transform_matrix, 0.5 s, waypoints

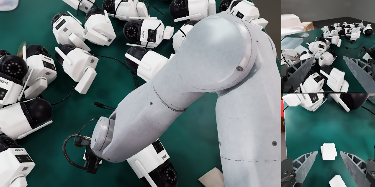R 262 107 79, 12 39 -91, 96 -28 0, 61. L 262 403 312, 77 -31 -55, -39 -92 -3, 83. Camera 95 -36 816, 44 -5 -90, -11 -99 0
right matrix: 0.258 0.959 0.116 0.262 0.876 -0.283 0.391 0.107 0.408 0.000 -0.913 0.079; gripper: 0.061
left matrix: 0.501 -0.387 0.774 0.262 -0.233 -0.922 -0.310 0.403 0.833 -0.025 -0.552 0.312; gripper: 0.083

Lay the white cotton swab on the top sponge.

right matrix: 0.643 0.705 0.300 0.367 0.647 -0.709 0.280 -0.004 0.410 0.014 -0.912 0.091
